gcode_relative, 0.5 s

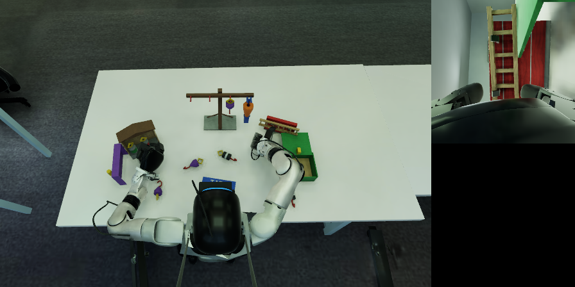R 429 -233 71, 83 -55 0, 1 1 -100, 44, tips -30 60 130, -31 111 124, -56 44 53. L 354 285 76, 74 46 -50, 60 -79 16, 33, tips 24 62 122, 29 107 124, 53 41 49. Camera -126 -10 995, 48 1 -88, 0 -100 -2

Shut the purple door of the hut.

T1 G91 G1 X0.0 Y0.0 Z0.0 A0.0 B0.0 C0.0 S48.7
T2 G91 G1 X-14.9 Y4.4 Z27.8 A-20.0 B-1.0 C4.5 S30.4
